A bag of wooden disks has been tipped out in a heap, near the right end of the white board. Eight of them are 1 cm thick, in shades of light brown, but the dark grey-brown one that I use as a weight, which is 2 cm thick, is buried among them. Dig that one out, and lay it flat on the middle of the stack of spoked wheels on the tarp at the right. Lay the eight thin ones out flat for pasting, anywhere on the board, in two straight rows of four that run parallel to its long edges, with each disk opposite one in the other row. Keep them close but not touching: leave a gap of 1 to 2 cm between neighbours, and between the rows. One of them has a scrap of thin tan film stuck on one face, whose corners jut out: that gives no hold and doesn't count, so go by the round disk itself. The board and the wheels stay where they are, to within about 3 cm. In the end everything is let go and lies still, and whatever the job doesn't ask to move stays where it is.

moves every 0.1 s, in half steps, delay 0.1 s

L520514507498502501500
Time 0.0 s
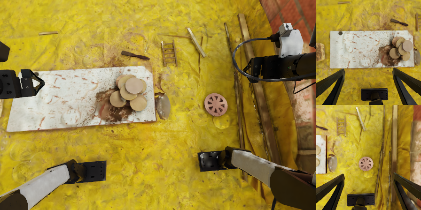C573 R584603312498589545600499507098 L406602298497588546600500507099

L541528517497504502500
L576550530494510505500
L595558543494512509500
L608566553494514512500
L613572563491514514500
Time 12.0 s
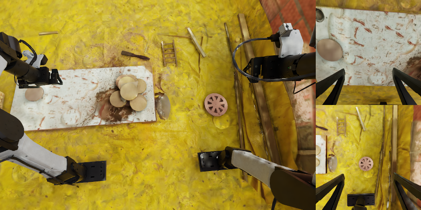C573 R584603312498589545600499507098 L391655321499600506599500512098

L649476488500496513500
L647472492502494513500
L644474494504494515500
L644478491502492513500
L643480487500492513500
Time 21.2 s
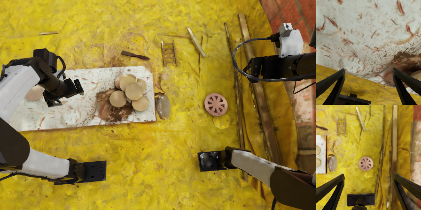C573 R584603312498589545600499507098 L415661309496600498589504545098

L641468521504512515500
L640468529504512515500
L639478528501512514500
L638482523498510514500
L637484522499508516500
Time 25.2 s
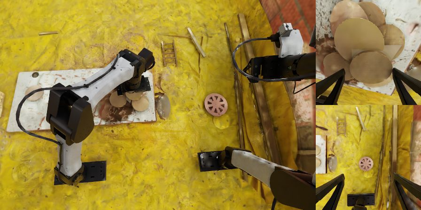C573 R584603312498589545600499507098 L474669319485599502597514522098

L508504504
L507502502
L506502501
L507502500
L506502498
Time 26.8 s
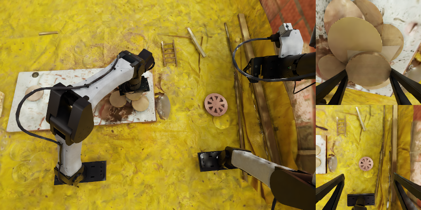C573 R584603312498589545600499507098 L476669320488599502597511521084

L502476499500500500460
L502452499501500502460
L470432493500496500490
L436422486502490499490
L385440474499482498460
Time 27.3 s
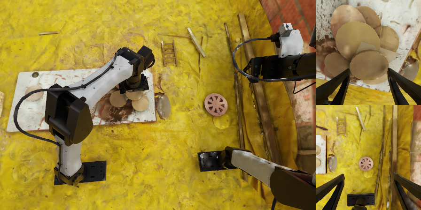C573 R584603312498589545600499507098 L474662320489599504597510523046

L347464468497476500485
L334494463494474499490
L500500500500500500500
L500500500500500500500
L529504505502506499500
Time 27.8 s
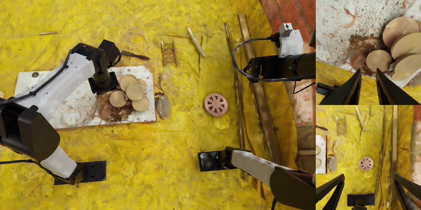C573 R584603312498589545600499507098 L455653317489599504594509533032

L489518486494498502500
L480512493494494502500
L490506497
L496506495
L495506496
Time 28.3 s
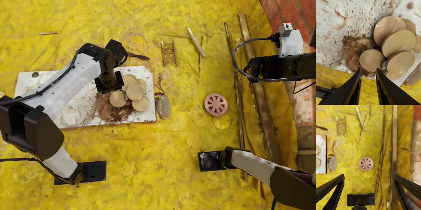C573 R584603312498589545600499507098 L454655316488599502594510534032

L513506498497498502540
L531506501498498504540
L566508508499500508540
L595512516500500513529
L611522517498500517519
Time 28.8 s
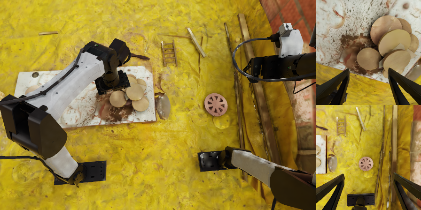C573 R584603312498589545600499507098 L462654317487599503594511533093

L607528512496496521506
L572536506496494521500
L543544500496494518500
L511536494494494515500
L497524500497494512500
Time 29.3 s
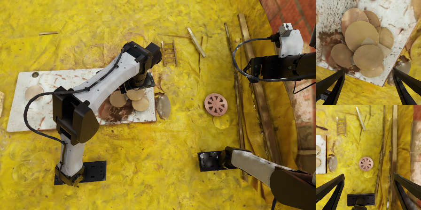C573 R584603312498589545600499507098 L479659319480598502593518532098

L497514502499496508500
L498512501500498507500
L498514501499498506500
L501514502
L501514502
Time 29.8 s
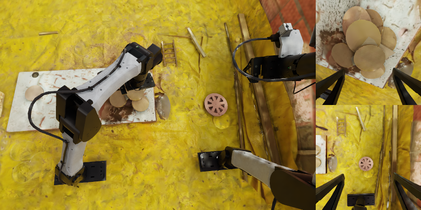C573 R584603312498589545600499507098 L478659319478598502592520534098

L500512500
L499506498
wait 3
L501510502500502500500
L504522505501504502500
L501532504
L498540504
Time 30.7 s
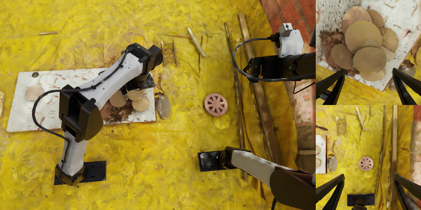C573 R584603312498589545600499507098 L478662320476597502591521535098

L498542501
L500534503
L496536505
L492540503
L495532504
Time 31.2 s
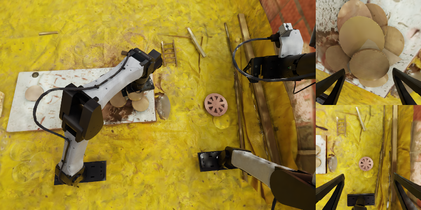C573 R584603312498589545600499507098 L477668319475597501591523534098

L501518504
L503508508
L500506507
L498506504
L497506502
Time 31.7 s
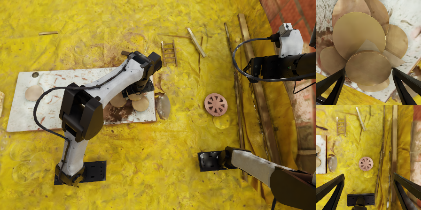C573 R584603312498589545600499507098 L477670319476597502591522534098

L498504501
hold
L500498503
hold
L498496501
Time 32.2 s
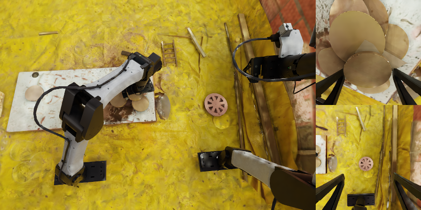C573 R584603312498589545600499507098 L477671319476597502592522533098

L498496501
L498496501
L498496501
L498496501
L500496500
L500496500
hold
L500496500
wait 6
L500496500500500500493
L500496500500500500493
L500496500500500500481
L501496502500500500485
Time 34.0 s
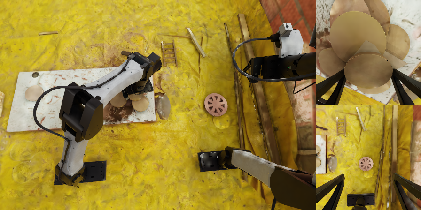C573 R584603312498589545600499507098 L476671319476597502592523533085

L501496502500500500492
L501496502500500500493
L501498502502500499493
L501498502502500499493
hold
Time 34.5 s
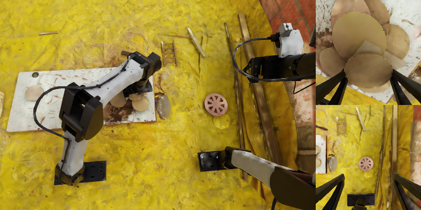C573 R584603312498589545600499507098 L476670319475597502592523533084

hold
L503484500
L506468501
L502440499500498497490
L498418497500496497490
L452422483499492498504
L408436472498486497500
L363464461495480496490
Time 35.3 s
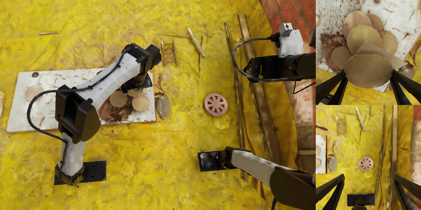C573 R584603312498589545600499507098 L472658319477597504591520536084

L345488462495478494490
L350512471497478490504
L359526476500480487500
L364530480504482485490
L365530482505482484490
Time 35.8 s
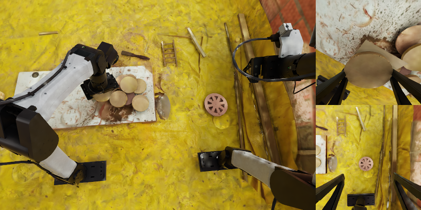C573 R584603312498589545600499507098 L436656311479598496582519554084

L365528484507482482504
L365528487507482482500
L364530486505482484490
L365530484505482484490
L364532483506484485504
